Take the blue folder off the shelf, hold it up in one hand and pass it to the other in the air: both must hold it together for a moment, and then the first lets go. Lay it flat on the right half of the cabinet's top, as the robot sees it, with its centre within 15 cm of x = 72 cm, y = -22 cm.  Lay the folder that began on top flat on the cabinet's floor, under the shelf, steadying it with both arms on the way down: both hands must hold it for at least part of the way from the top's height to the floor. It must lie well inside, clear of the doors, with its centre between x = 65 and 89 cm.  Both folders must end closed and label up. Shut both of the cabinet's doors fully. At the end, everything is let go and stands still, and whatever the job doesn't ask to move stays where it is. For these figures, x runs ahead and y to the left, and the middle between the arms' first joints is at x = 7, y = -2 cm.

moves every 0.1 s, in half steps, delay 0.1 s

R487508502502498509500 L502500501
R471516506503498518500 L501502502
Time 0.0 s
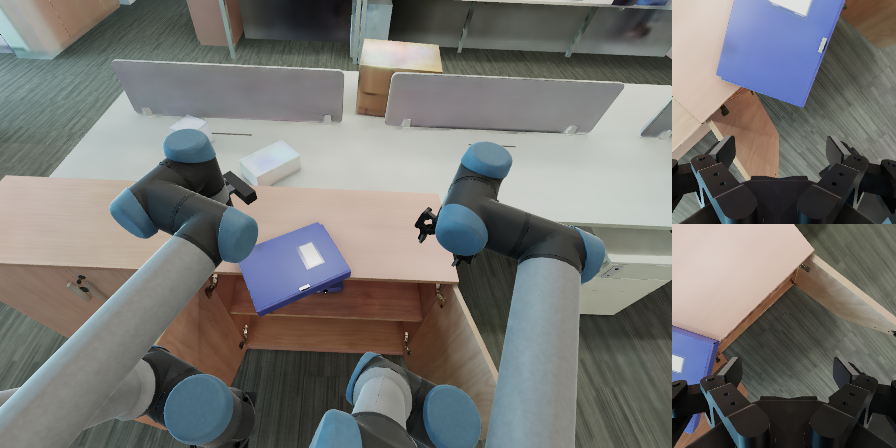C552 R563662356500600503572502430085 L439663360502600499572498431085

R440530511506496535500 L505504504501498498500
R412544515507494552500 L506506506
R386556518511492568500 L508508507499496496500
R368562521512492577500 L510510507499496496500
R360566522514492584500 L510512507498494493500
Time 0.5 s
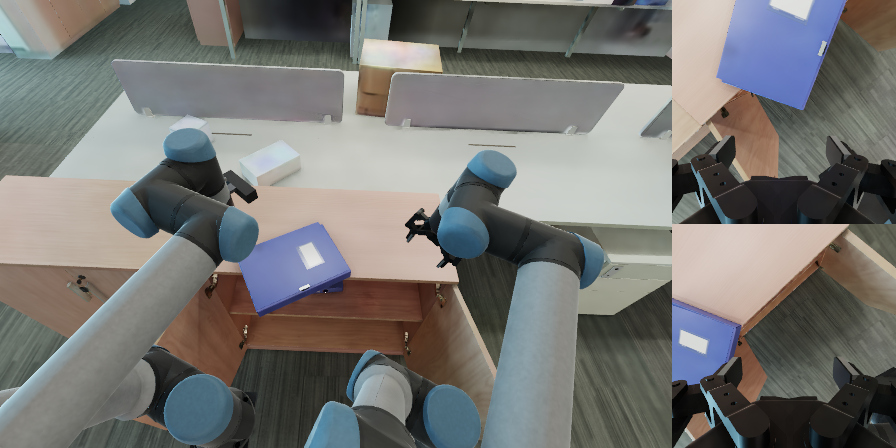C552 R552667358476597507571522433085 L440663361503600500573498431085

R356566521517492589500 L510512509498494493500
R354564519518492591500 L510514509498494493500
R355562517518494591500 L510514509498494493500
R357560511520496592500 L510514509497496495500
R357558509520498592500 L510516507497496495500
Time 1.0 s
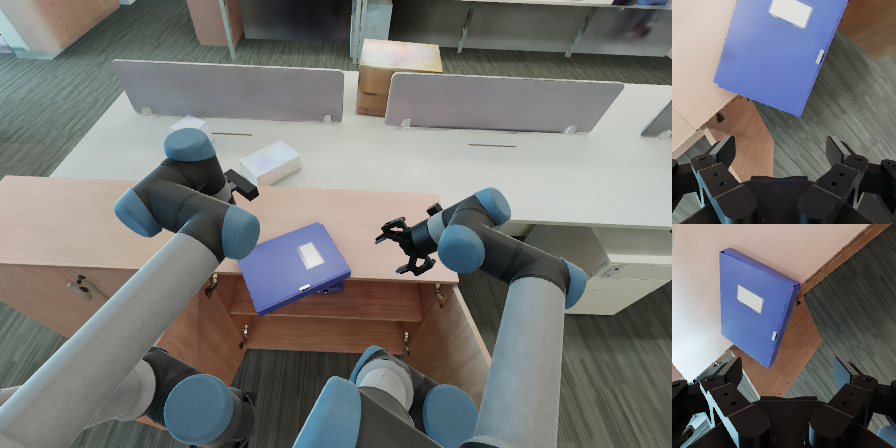C552 R532675361439578513558555439085 L442664362506600500574495433085

R360556501523500590500 L510516507497496495500
R361556498525502591500 L510516507497494495500
R361556491525508589500 L510516509498494493500
R358558484526512587500 L510516509498494493500
R360560479526520579500 L510516509498494493500
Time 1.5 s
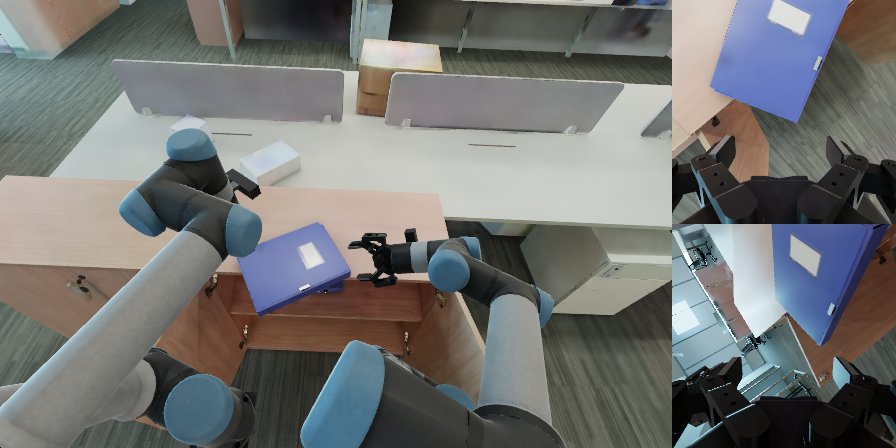C552 R509684362409535520521584450085 L444665364510600500575492435085

R362562473525526570500 L510516509498494493500
R368568468521532554500 L510516509498494493500
R376568467517536541500 L510516509498494493500
R406560472511530524500 L508514507499496496500
R413566471507534511500 L508512507499496496500
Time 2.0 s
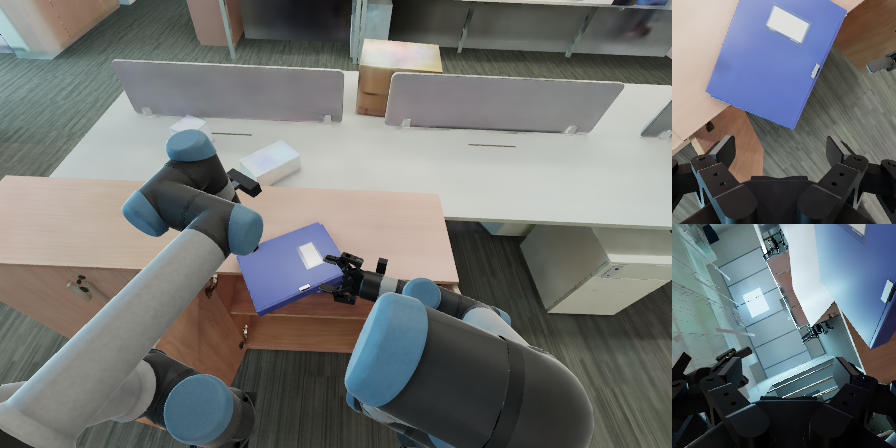C552 R490692359406503534488591460085 L445667365513599500577490437085

R417576471502536499500 L508512507499496496500
R419588471502538488500 L508514507497496495500
R423598471499540481500 L508514507497496495500
R434604470499540475500 L508514507497496495500
R445606469499540470500 L506514506497494495500
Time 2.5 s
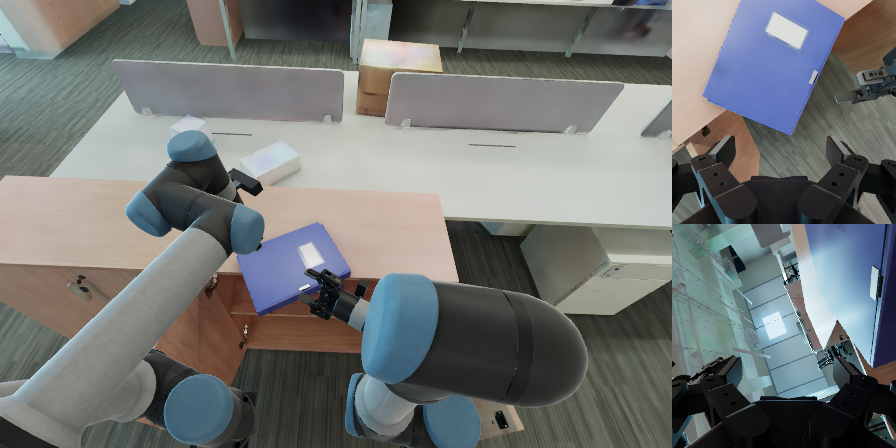C552 R478702356414501551481592466085 L447668367516599500577488438085

R461604469501540469500 L506514506497494495500
R473602471504542468500 L506514506497494495500
R488598478509544469500 L508514507497496495500
R501594484515546471500 L508514507497496495500
R516588488523548473500 L508514507497496495500
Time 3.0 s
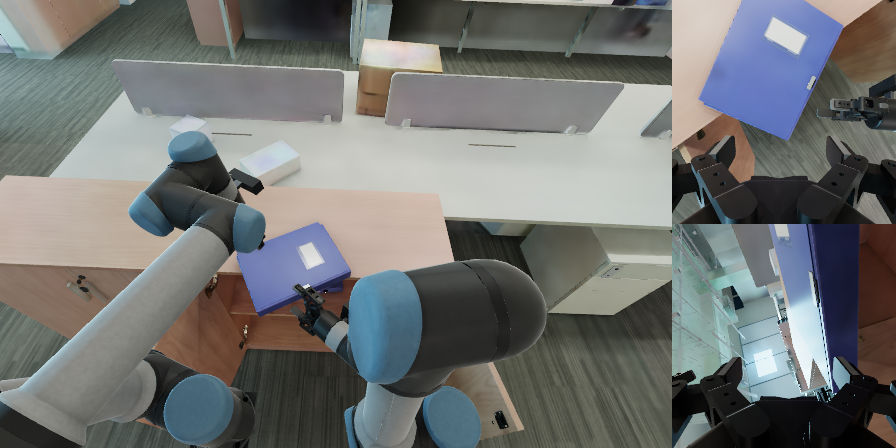C552 R472717354428512569488595472085 L448669368519598500579485440085

R527582494528550475500 L508516509498496493500
R541574496532552476500 L508516509498496493500
R549568496536552477500 L508516509498496493500
R547554496532546483500 L506514506499496496500
R543544494529538486500 L505512504
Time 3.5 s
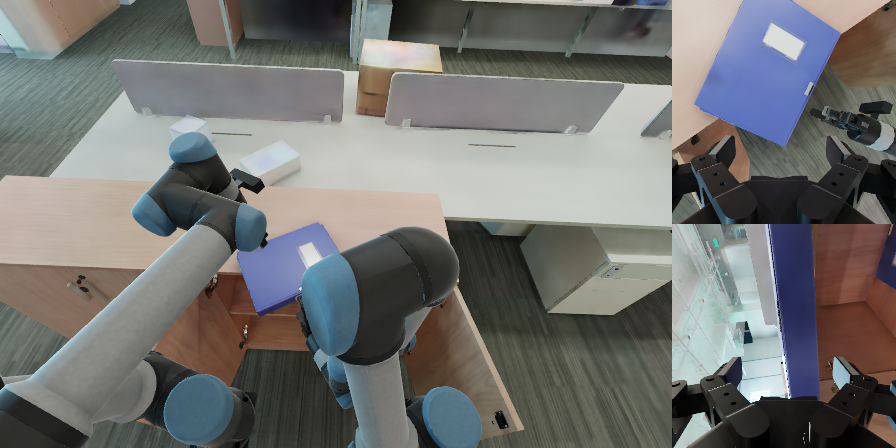C552 R476728354450507586496599489085 L450670370522598500579482441085

R533530495519526491500 L504510501
R520520496512516493500 L502508501
R512512495506508495500 L501508498
R507508496 L501506498
R503504497 L501506498
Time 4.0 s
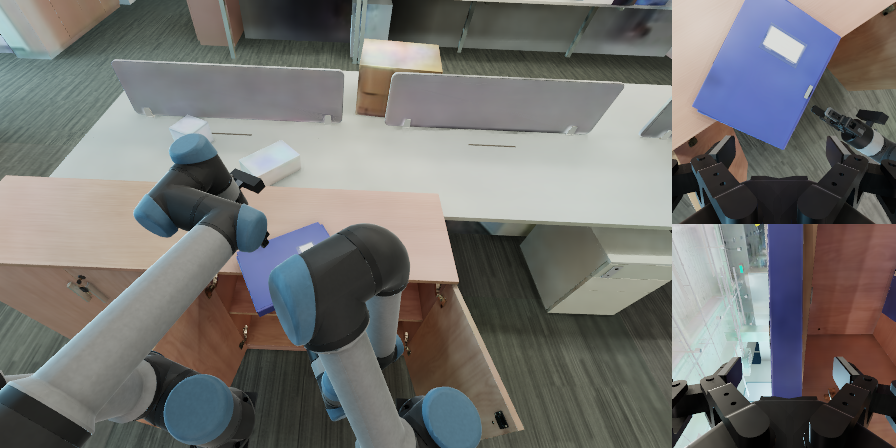C552 R480732354463500593500600500085 L450671370523597500580482442085

R503504497
R501502496
hold
hold
hold
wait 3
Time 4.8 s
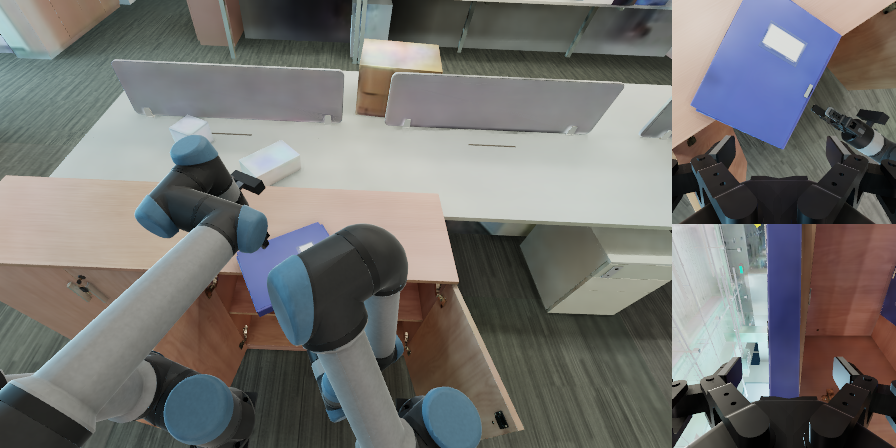C552 R480733353463501593501600500085 L450672370523597500580481442085

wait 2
R493498510501500502485
R486498519501500502485
R474498538499500502485
R460496555
R452494569500500500493
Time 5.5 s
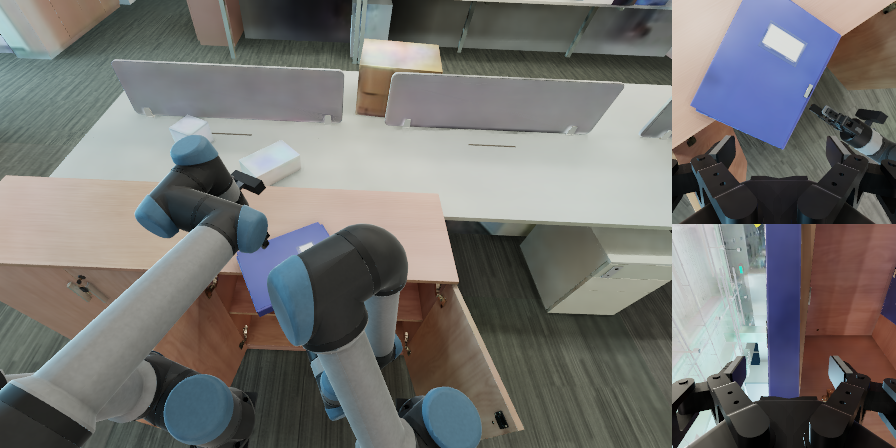C552 R479733355463501593500600499074 L450672370523597500580481442085

R445494577
R449492572502500501460
R456494562502500501460
R468494545502500501460
R479496529
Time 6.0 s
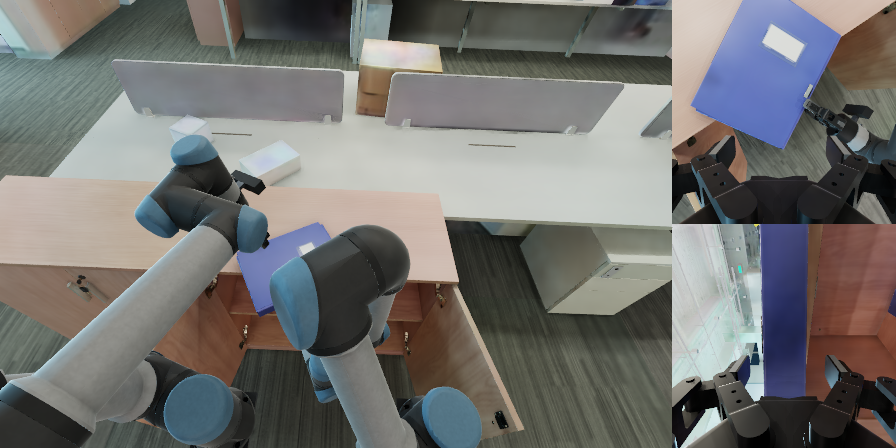C552 R472733365463501593500600499066 L450672370523597500580481442085

R488496517502500501460
R493496510500500500473
R496496507500500500486
R496498505500500500485
R497498503500500500485
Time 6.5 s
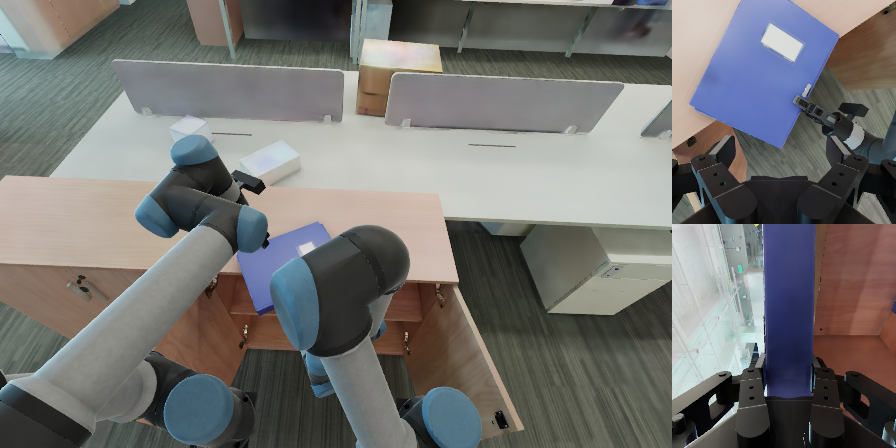C552 R471732367463501593500600499035 L450671370523597500580481442085

R499498504
hold
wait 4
R502490501
R501482498
R509466492502504501490 L506512506502498494500
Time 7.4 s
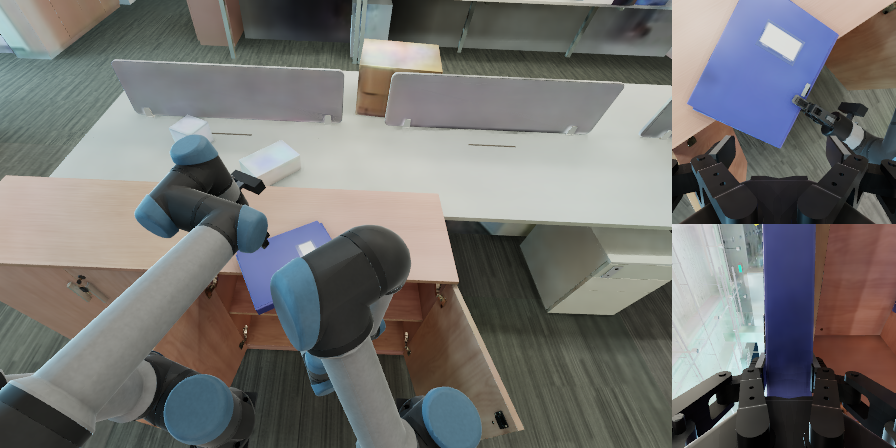C552 R470732368463501593500600499035 L450671370523597500580481442085

R519452485502506501490 L513524512503498490500
R541448468500514500490 L530552524510496480500
R560446453501520498490 L544578534515494471500
R574452441497524497490 L555596540519490464500
R583458433495528496490 L561608541522490461500
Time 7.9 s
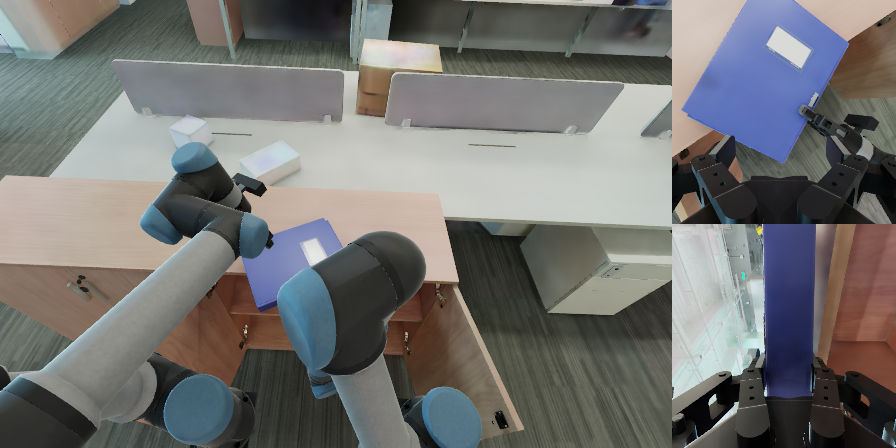C552 R474725365467500595500600500035 L454676373529595504579478443085

R588464430491530495490 L560608535522488461500
R588468429487530494490 L558606530522488461500
R588470430483530495490 L554598521520486462500
R586470430481528494490 L552592514519484464500
R584468429477526493490 L551586505515484465500
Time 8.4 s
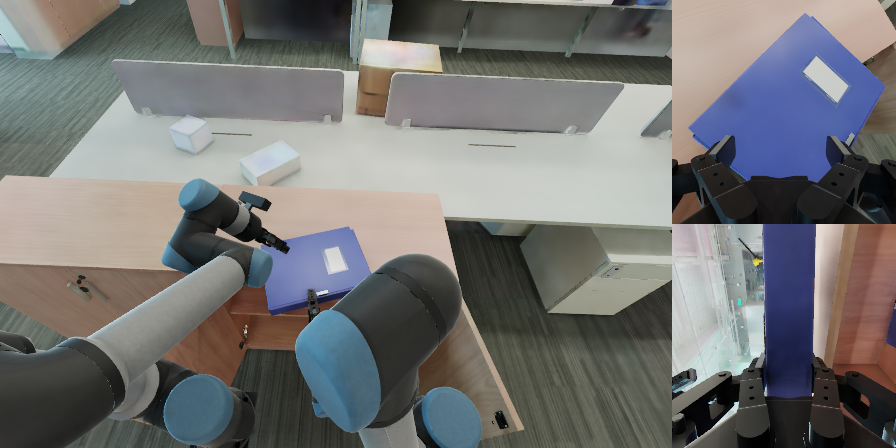C552 R487719356482505598502600495035 L463692379547586518577469444085

R584466429473526492490 L549580498512482466500
R582464429471524493490 L549572490510482467500
R580460430469524493490 L546566485505482468500
R575456431468522495490 L546560478501482469500
R572454434468520495490 L545556474496482472500
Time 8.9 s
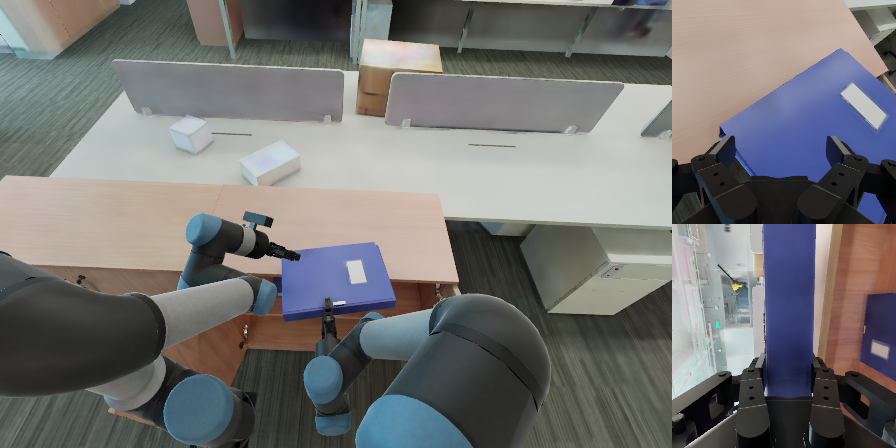C552 R499714346496519598503598481035 L470703380559575529576460449085

R570454434466518496490 L545556468492482472500
R568454433464518495490 L548554464486482471500
R567464430460518500490 L554560454476482470500
R568472429458520502490 L559564445468482467500
R564500434455526509490 L563570431452482465500
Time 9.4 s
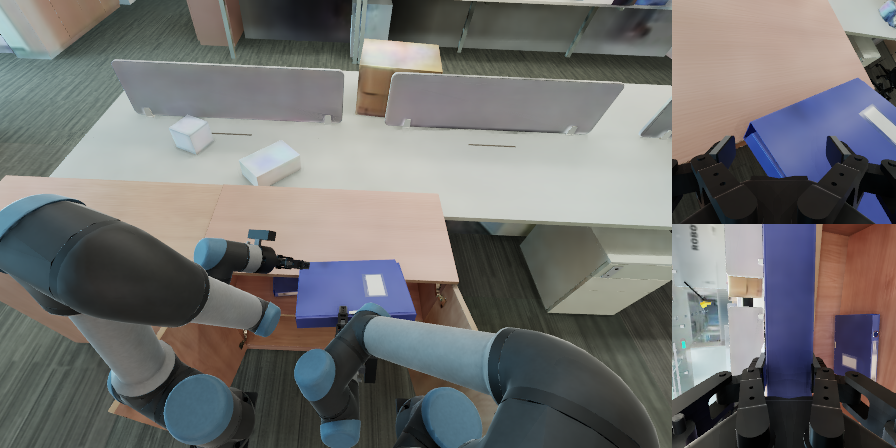C552 R510707336506537593502593463035 L478711376567567531573446459085

R559522436454530515490 L566576420440482465500
R552554447458534521490 L561574410429484466500
R542576456463538524490 L557570402420484467500
R535596467473540527490 L547562399415488470500
R529610473479540529490 L541554398412490473500
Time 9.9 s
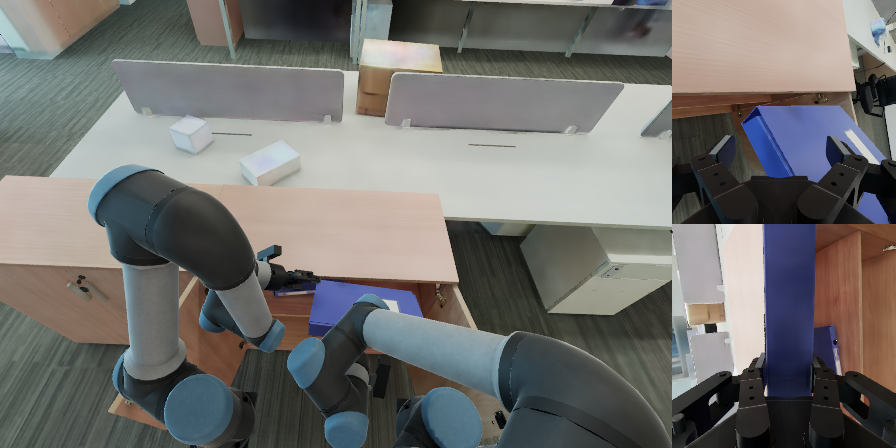C552 R518712327515557581488582444035 L487722365577562518564425485085

R526620476487540529490 L532544395411492477500
R525626478493540531490 L524536392410494479500
R523626480497538530490 L515524390411494484500
R522622482500536529490 L507516387412496486500
R520604483501530523490 L501508400426496490500
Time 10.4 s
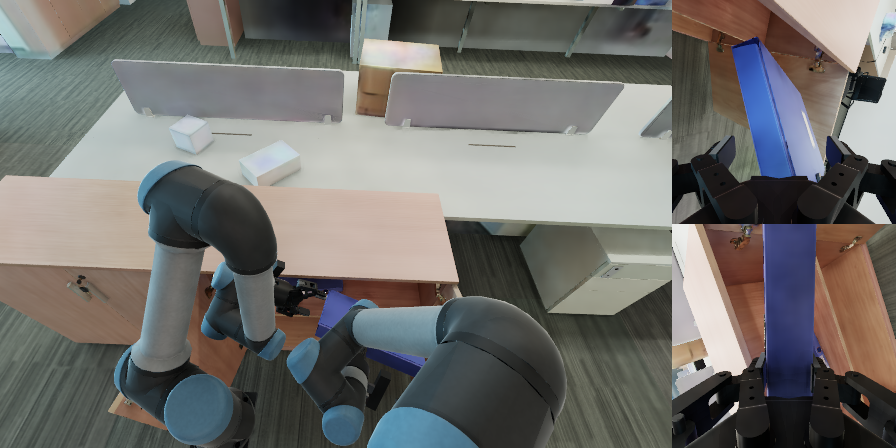C552 R521729324521565573463574444035 L492728349583555495554420524085

R517588484502526520490 L497504413437498494500
R514560488500518513490 L495502440457498497500
R511538491500512506490 L495502461473498498500
R509522492499506502490 L497502476485500500500
R506512494 L496502486492500500500
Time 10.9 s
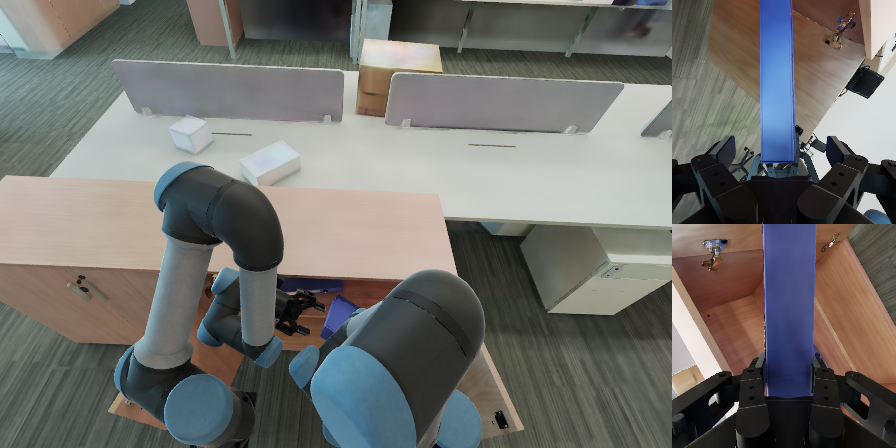C552 R523740323523566571449571451035 L492728338585548481551428547085

R506508494 L498500491
R504506495 L498500493
R504504495 L497500495
R503502497
hold
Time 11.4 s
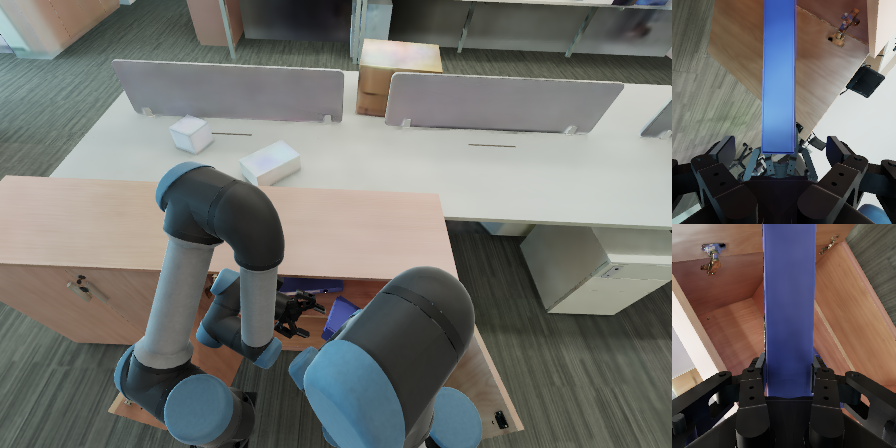C552 R523742323524566571449570451035 L492728337586548479551429549085

hold
hold
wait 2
L508504500500500500485
L517508499500500500485
L533518495500500500485
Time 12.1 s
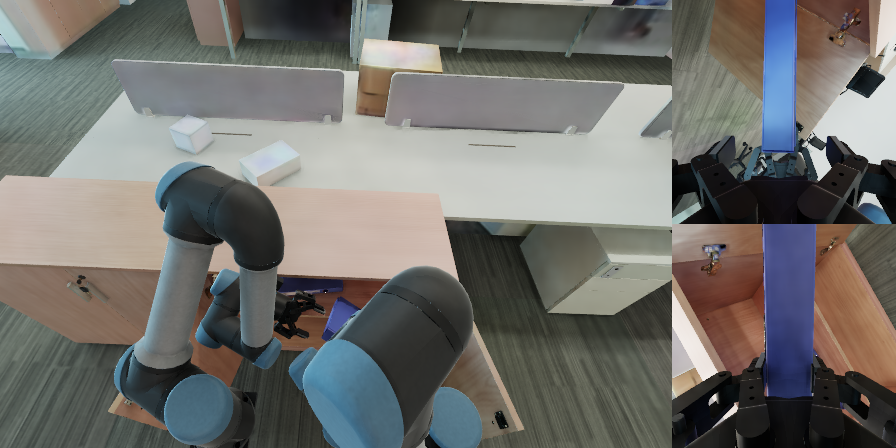C552 R524742322524566571449571451035 L492729337585548479551430549085

L548526492
L560534487502500501494
L567538485
L563534486502500501460
L554528487500500500460
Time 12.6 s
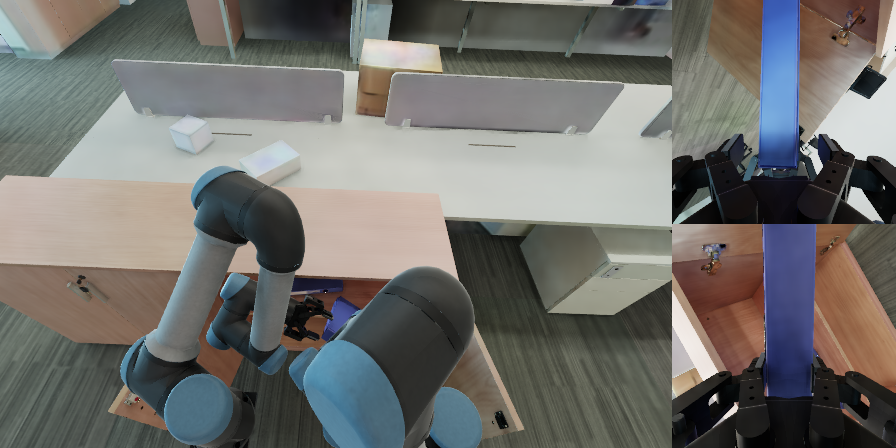C552 R523742322524566571449571451035 L498733335585548480551430549070

L538520491500500500460
L525512495
L515506498501500498461
L509502498501500498477
R498500499501500502487 L506502500501500498487
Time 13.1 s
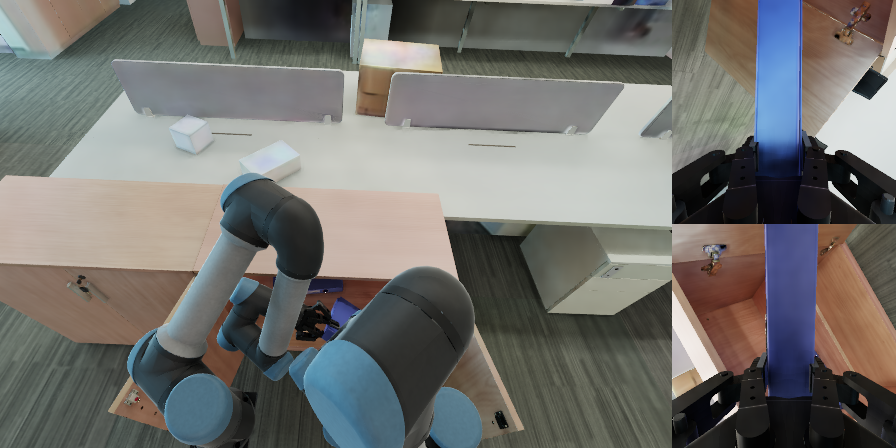C552 R524742322524567571449571451033 L503735334585548480551430550033

R498500501501500502487 L506500500502500501487
R498500501501500502487 L504500499502500501487
L504500501
R496500501 L504500501
R495500503 L504500501
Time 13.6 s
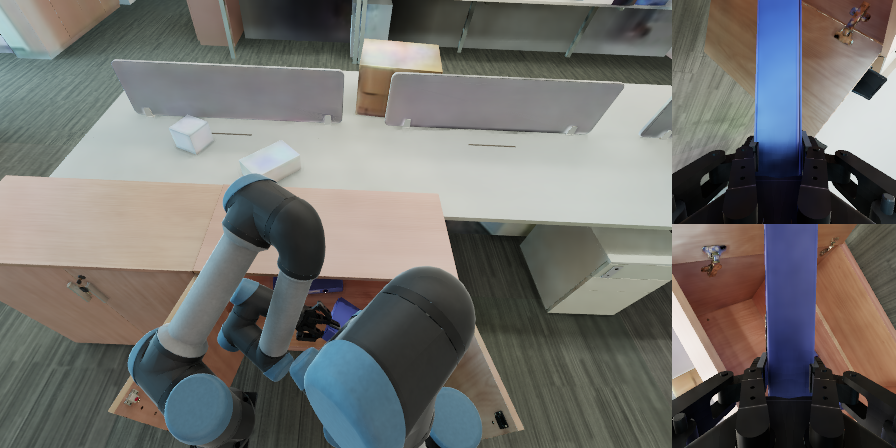C552 R524742322524567571449570451033 L504736334585548480551430550033

R496500501 L504500501
R495500503 L504500501
R495500503
R497500503
L504500499
L504500499
L504500499
R496516501 L502514499
R493534502503498503490 L502530499501502502490
R492574500506498508490 L501566496505502506490
R490606499507498511490 L502596494508502509490
R487644496509500513490 L498632491509502513490
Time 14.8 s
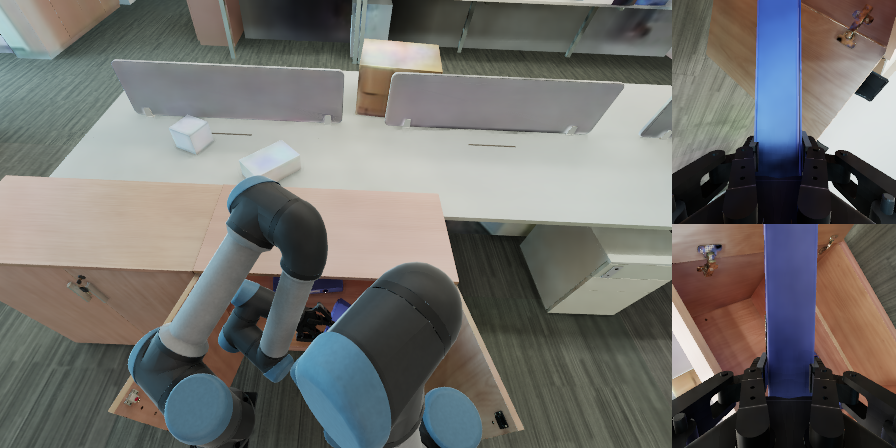C552 R524746322523566571448570452033 L503739334585549481552430549033

R483670495508500515490 L495658490509502513490
R471690498506500514490 L483678493506502514490
R462702501504498516490 L474692496504500514490
R450708506502496513490 L460700500501498511490
R441710509498492512490 L449704503497496510490
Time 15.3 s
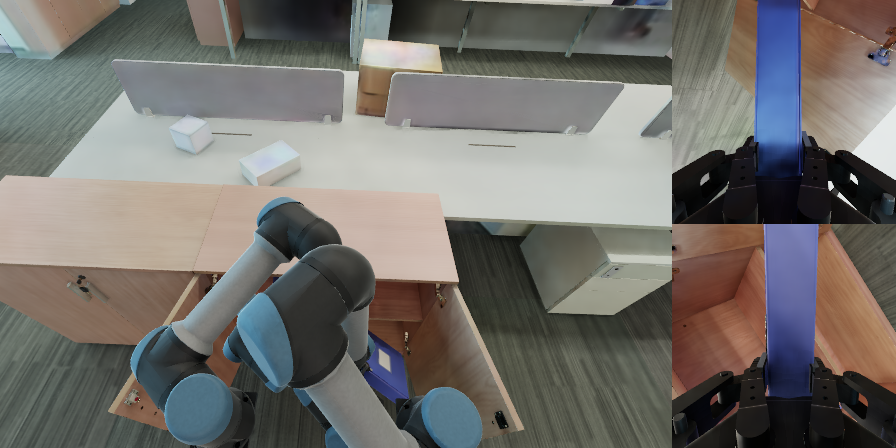C552 R521770322519565573444568454033 L501762334581556482557432547033

R436712512497492510490 L443708504496494507490
R435712514496490507490 L440708505494492505490
R438710517492492506490 L443710508491492503490
R442710518490492505490 L447710511487494502490
R445696523483494507490 L452698519482496505490
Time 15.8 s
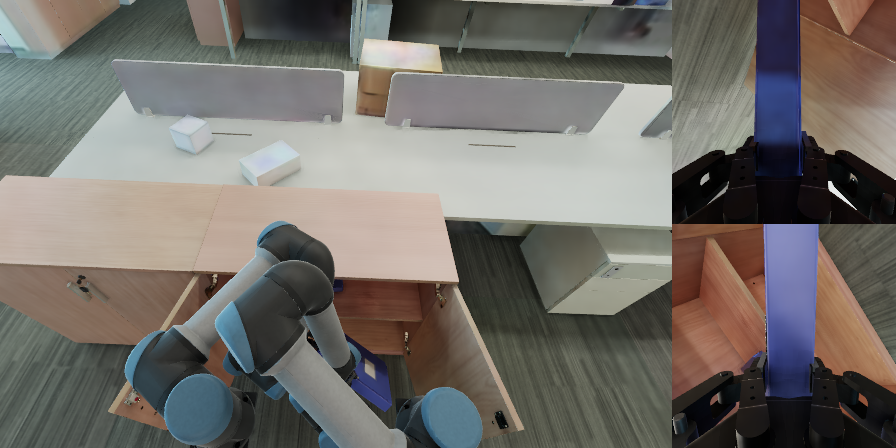C552 R512805323513568572443565449033 L492796335580558484557436551033

R448682526478496510490 L457686525475498505490
R456648527478498510490 L465650525477498508515
R463616524479498508490 L472618523477500506515
R473576519486500506490 L483576516484500504515
R483546514490500505490 L491546510489500503515
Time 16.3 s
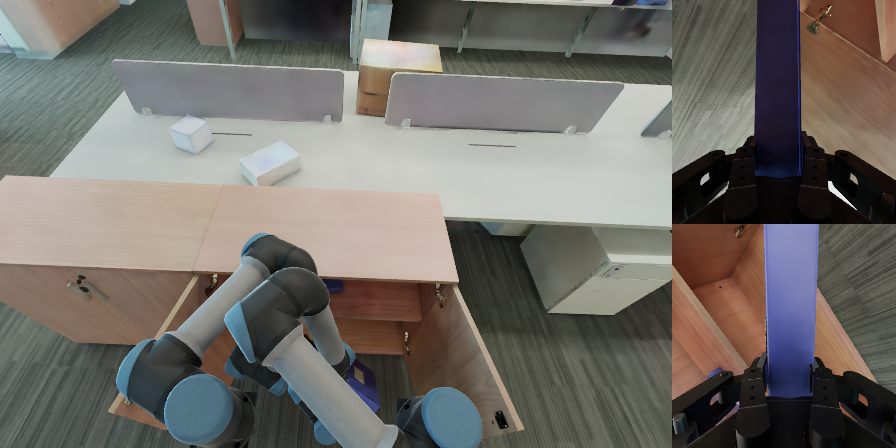C552 R506826326510576565442557442033 L487819338578559479558443558035

R489526509495500503486 L496524505494500500512
R497514503498500501486 L499512504
R500508500498500499486 L492500506500500500537
R502506499 L483490507500500500537
R505504497 L465474512500500500537
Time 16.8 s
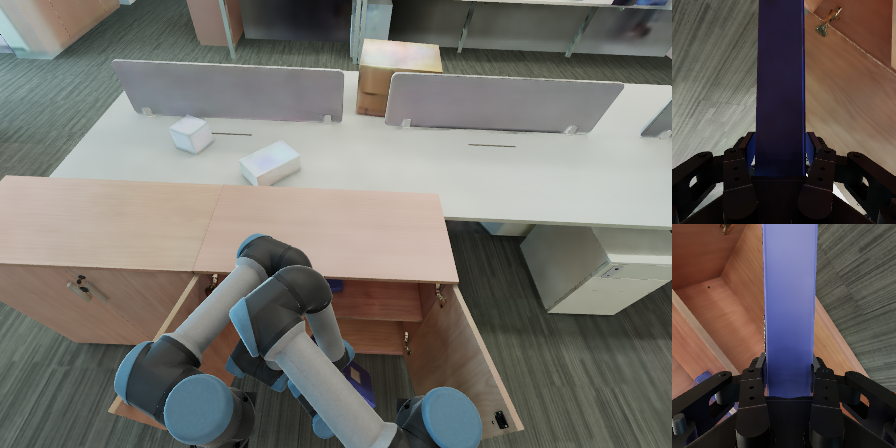C552 R504830328508577563440554441035 L485823339578559477559446560048

R505504497 L449460518500500500537
R508514509503498497490 L434452526506502500527
R509526519506498495490 L421448533511502499511
R518564551514496488490 L413458547525502501500
R526598579522494482490 L407468558539504501500
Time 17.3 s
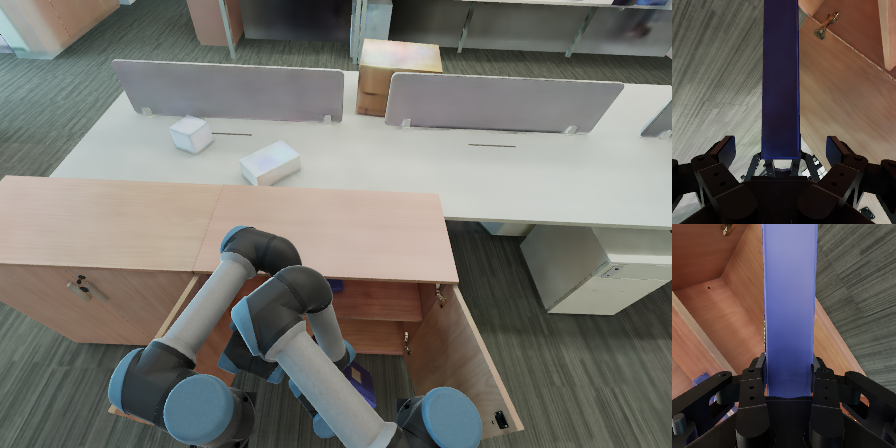C552 R505832328509577563441555441035 L477818342578559477559445559085

R533628606528494475490 L406478568551504505500
R538650624534492471490 L407486574558506507500
R540660636535492467490 L410488577561508512500
R541666640536492465490 L416488579562510515500
R540668644534492464490 L428484580562510523500
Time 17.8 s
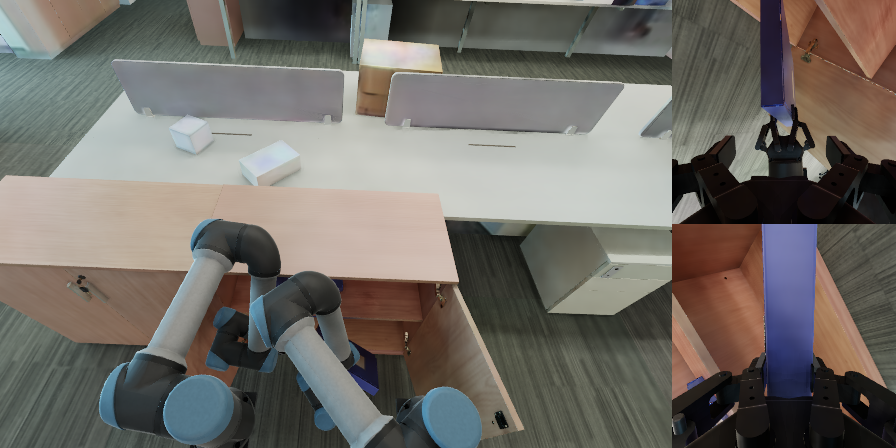C552 R509852344515566574452570448035 L464815351576565491562434542085

R538668645534492462490 L440480580563512527500
R535668648532490462490 L459476582562512538500
R532666650532488462490 L475470582560512543500
R527662652530488463490 L496464582560510551500
R525658654527486464490 L514460584560510558500
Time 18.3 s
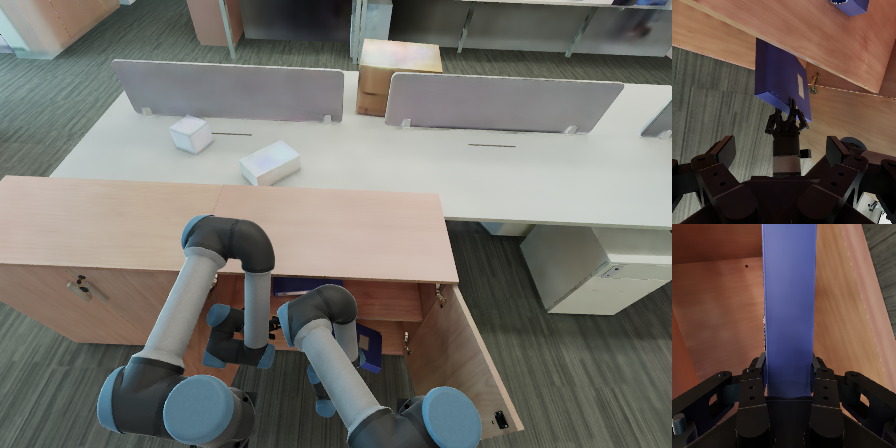C552 R514878366522548585469586459035 L455813363564576509574435517085

R521646653524486468490 L532454581559506562500
R517638651519484470490 L543452580558504564500
R515624644516484476490 L553448574558500564500
R514614640511484478490 L556446569557496561500
R514600632507482483490 L558444564555494559500
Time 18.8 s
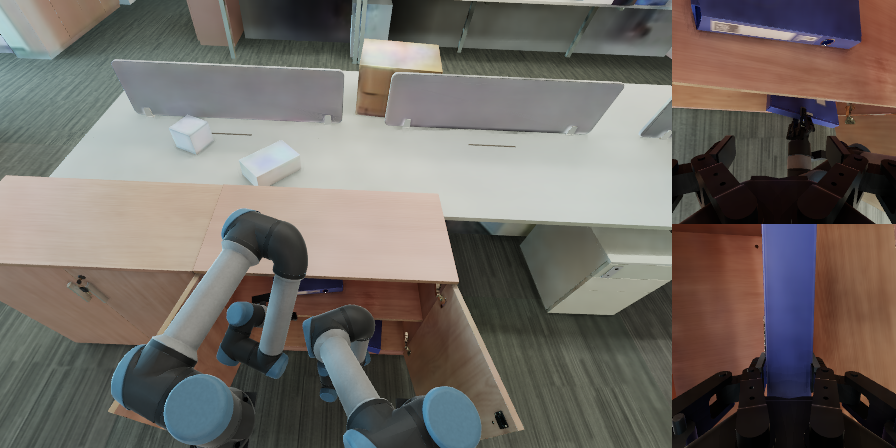C552 R517900389522535591487594467035 L459808374538587531592461498085

R514590626502482486490 L560444558555492554500
R514576613499482489490 L556446548552492549500
R514564600498482493490 L555448540549492544500
R512546579497486495514 L546456528540492535500
R509532559499488498514 L537464522532494526500
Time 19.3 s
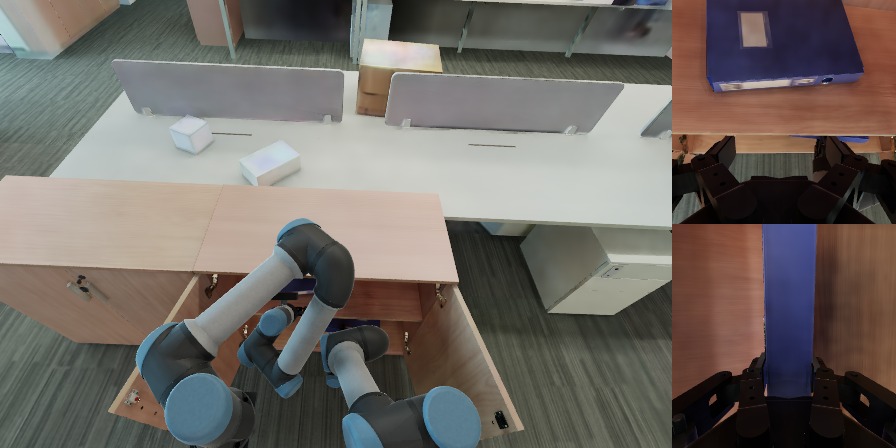C552 R520915408515533593497594467035 L467801383509582557600492495085

R505518537498492499514 L526474512522496517500
R503508524500496500514 L517482507514498510500
R500502513500498500512 L511488503507500504500
R500500508 L508492502
R498504508496496501530 L506494502
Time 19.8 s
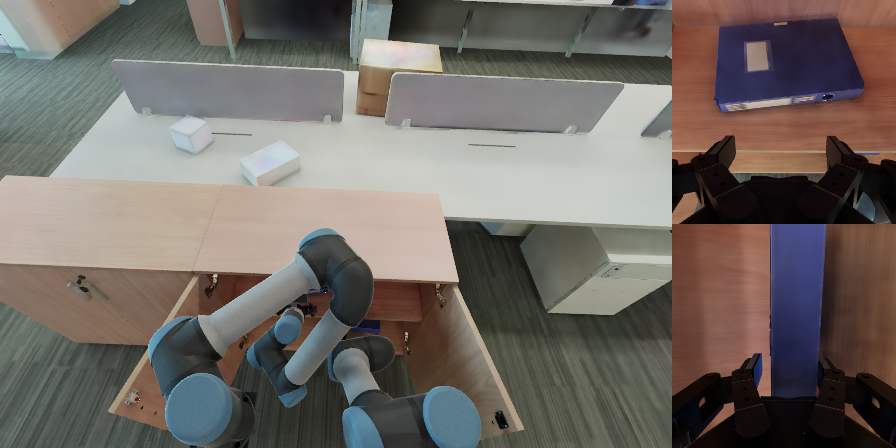C552 R520918412512533593499594466048 L470799384503577563600500496085

R498512508493492502530 L504494501
R495528509481484507537 L504496501
R495540511474478511537 L502496501
R493552504463470518529
R490558497455464524514
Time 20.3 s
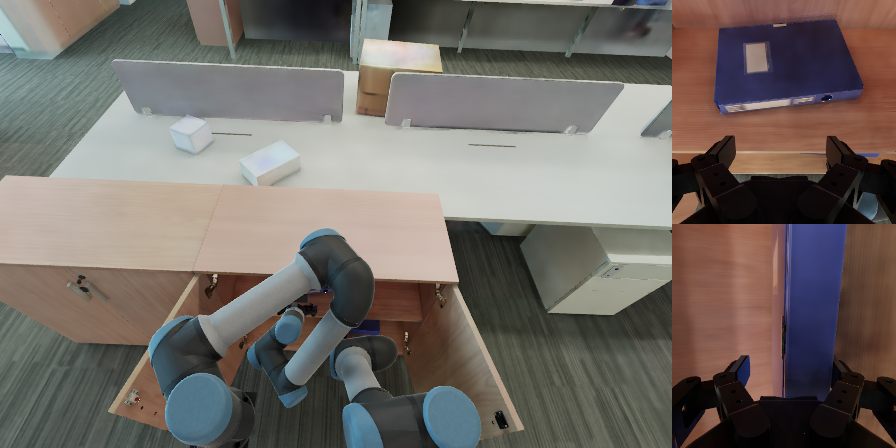C552 R520922413505542591499591458082 L471798384503577564600500496085

R492552485455468524500
R490542476458472523500
R492530464463482518500
R492520458467488511500
R493512454471494506500
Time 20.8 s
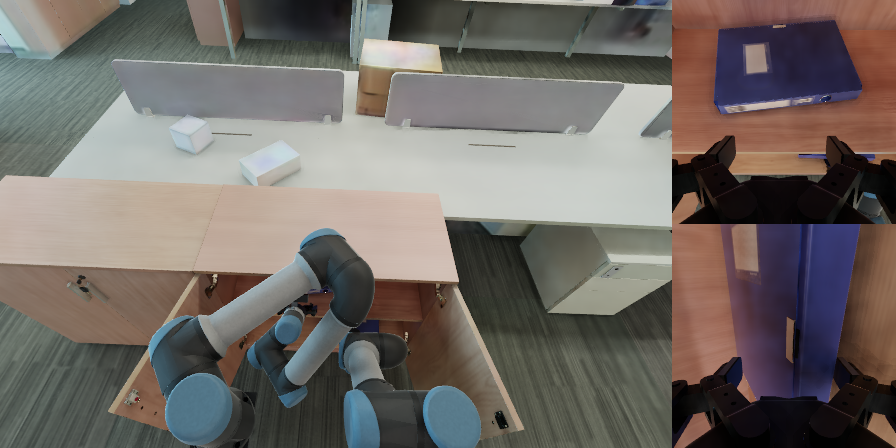C552 R519929410487559580497580440085 L471798384503577564600500496085

R494506450472496502500
R496502457477498501500
R496498463479498500500
R499496477487500500500
R499494489492500500500
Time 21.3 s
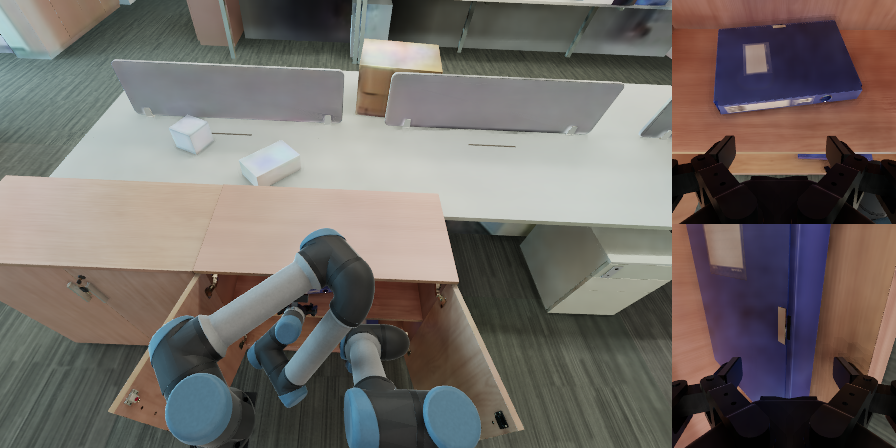C552 R518931402485569571497571430085 L471798384503577564600500496085

R499494498
R499494504
R498494506
R498494508
R498494508
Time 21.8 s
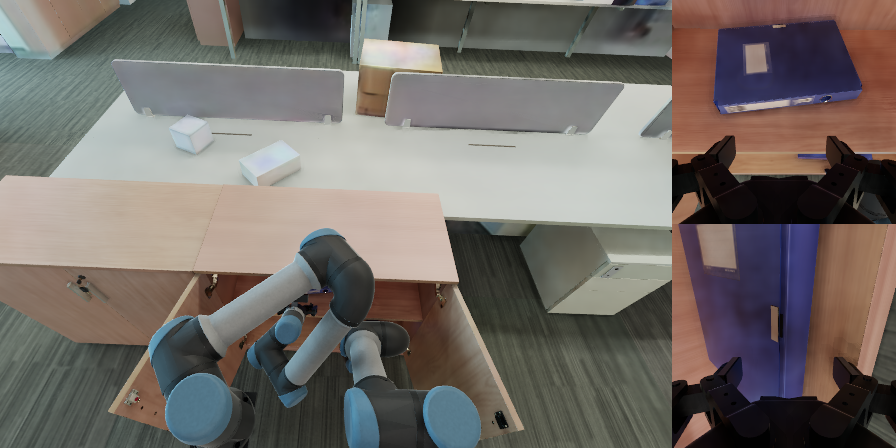C552 R518931400485571569497569428085 L471798384503577564600499496085

R498496506
R499498504
hold
hold
hold
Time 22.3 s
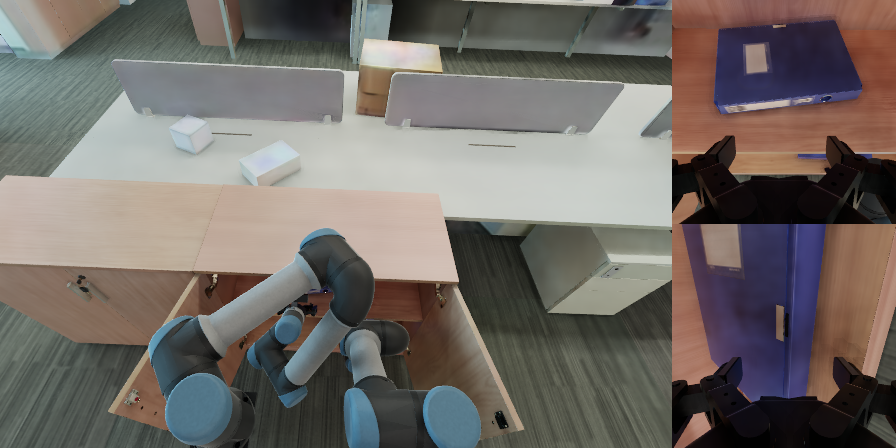C552 R518930401485571569497569428085 L471798384503577564600500496085

L502508515
L503516530
L506530564
L507542594
R501502496 L510554624498500499500
R499502496 L510560645
R500502494 L512566660
